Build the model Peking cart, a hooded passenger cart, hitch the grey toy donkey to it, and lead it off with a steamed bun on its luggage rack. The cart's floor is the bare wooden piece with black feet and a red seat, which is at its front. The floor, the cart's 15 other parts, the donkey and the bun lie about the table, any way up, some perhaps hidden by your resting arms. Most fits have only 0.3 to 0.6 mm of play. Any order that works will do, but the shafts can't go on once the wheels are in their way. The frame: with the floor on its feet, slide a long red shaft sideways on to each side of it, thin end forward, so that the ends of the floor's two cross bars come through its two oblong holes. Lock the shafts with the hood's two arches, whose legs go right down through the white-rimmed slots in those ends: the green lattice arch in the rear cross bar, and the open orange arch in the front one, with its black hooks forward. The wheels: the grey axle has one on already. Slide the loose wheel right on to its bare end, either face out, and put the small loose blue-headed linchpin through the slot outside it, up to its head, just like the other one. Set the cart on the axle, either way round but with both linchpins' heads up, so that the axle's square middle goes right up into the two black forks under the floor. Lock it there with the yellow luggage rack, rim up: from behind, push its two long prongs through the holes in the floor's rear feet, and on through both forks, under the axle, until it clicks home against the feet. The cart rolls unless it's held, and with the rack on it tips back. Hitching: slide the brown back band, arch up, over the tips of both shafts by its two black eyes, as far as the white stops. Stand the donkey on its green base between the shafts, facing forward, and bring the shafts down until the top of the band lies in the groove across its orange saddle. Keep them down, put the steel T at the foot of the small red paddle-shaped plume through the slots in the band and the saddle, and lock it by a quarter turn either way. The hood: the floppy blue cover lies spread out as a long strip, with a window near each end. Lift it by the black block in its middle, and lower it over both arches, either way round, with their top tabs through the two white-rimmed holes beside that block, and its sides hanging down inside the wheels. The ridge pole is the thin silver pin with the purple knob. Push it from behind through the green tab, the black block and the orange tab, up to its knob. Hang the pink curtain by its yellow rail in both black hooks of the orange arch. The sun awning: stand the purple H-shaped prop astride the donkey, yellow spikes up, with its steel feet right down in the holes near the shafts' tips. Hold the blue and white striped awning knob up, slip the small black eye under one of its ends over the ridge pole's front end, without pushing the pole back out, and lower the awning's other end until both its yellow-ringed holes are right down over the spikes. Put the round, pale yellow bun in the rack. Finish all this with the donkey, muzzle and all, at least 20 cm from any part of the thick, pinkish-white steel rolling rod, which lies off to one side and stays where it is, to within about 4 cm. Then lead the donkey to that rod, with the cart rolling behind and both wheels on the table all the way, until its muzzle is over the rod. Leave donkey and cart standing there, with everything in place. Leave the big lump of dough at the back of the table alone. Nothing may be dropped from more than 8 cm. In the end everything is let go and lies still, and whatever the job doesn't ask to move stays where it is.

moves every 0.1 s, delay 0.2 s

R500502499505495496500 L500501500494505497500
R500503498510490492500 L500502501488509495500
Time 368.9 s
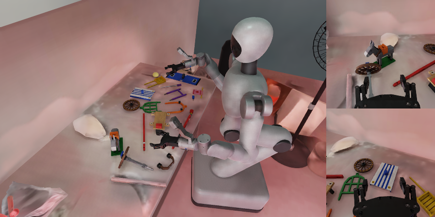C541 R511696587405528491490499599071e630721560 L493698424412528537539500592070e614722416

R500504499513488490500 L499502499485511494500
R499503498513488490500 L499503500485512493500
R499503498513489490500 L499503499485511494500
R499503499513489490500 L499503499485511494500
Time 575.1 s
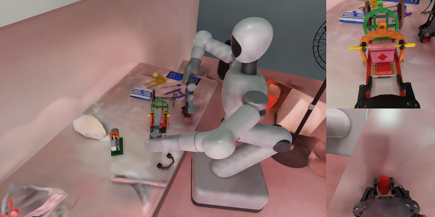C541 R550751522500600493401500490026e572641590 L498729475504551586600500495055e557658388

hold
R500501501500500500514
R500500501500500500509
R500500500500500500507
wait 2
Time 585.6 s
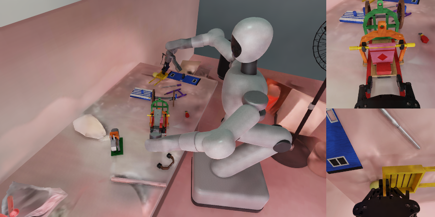C541 R509732634479597513446500416005e596643608 L498729475504551586600500495055e557658388

R501498486500481501496
R502504486499482500496
R502507487499484500496
R502506492500490500496
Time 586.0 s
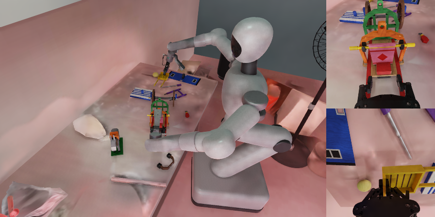C541 R510731629476597507471500404005e600642610 L498729475504551586600500495055e557658388

R502507494500493500496
R501507495500493501496
R501507496500494500496
R501506497500495500496e498497499
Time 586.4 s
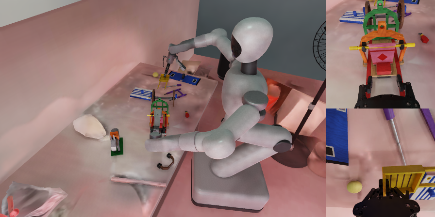C541 R510734626475597504484500401005e601643610 L498729475504551586600500495055e557658388

R500506497500495500496
R500505497500495500496
R499504496500495501496
R500503498
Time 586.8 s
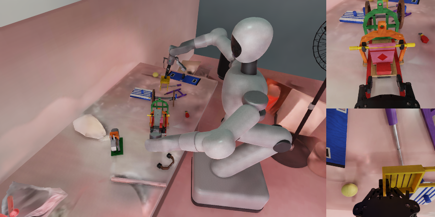C541 R511737625475597501491499400005e600643610 L498729475504551586600500495055e557658388

hold
hold
hold
L501506508
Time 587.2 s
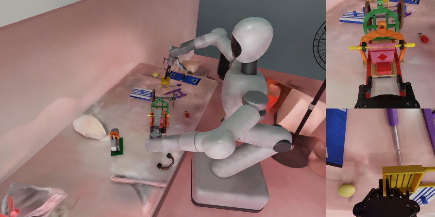C541 R511738624474597501493499400005e600643610 L498729475504551586600500495055e557658389

L501511515
L502510512
L501508509
L500508509
L501508510
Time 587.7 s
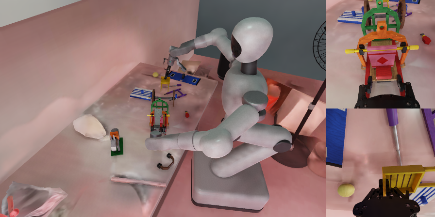C541 R511738624474597501494499400005e601643610 L498732480504551586600500495055e555660391

L501506508
L500504505
L500504504
L500504505
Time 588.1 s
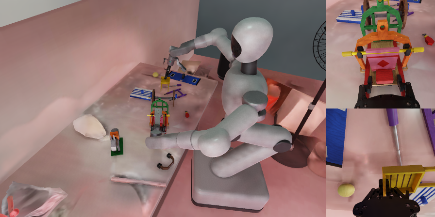C541 R511738624474597501494499400005e601643610 L499734483504551586600500495055e554661393

L500503504
L500503504
L500504505
L500503504
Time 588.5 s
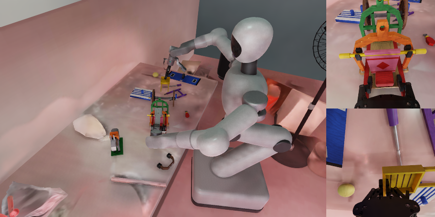C541 R511738624474597501494499400005e601643610 L499736485504551586600500495055e554661394

L500502501
hold
L500501500501500500460
L500501500501500500460
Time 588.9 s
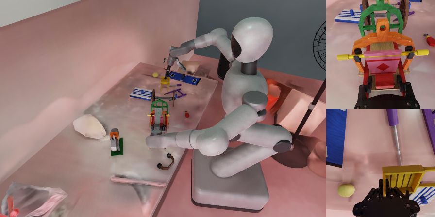C541 R511738624474597501494499400005e601643610 L499736486504551586600500495055e553662394

L500500500500500499460
L500500500500500499461
L500500500500500500461
L501500500500500500461
